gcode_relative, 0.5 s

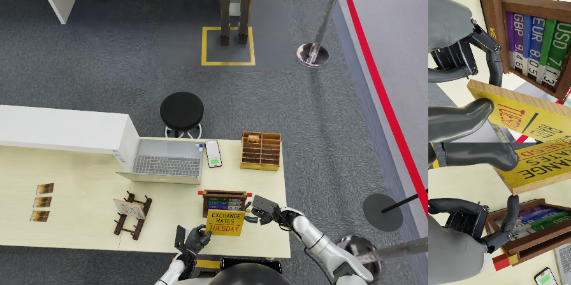R 358 -70 253, -34 87 -35, 83 10 -55, 32, tips 69 91 120, 67 123 144, 46 91 76, 21 106 83, 1 113 79. L 298 70 188, 30 -91 30, -83 -8 55, 6, tips 58 -116 86, 55 -127 120, 32 -104 59, 13 -114 66, -8 -116 61. Camera 71 36 1385, 47 3 -88, 6 -100 0

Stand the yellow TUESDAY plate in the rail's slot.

T1 G91 G1 X-4.1 Y11.2 Z-4.1 A-0.2 B0.0 C0.1 S35.0
T2 G91 G1 X0.0 Y0.0 Z0.0 A0.0 B0.0 C0.0 S0.0
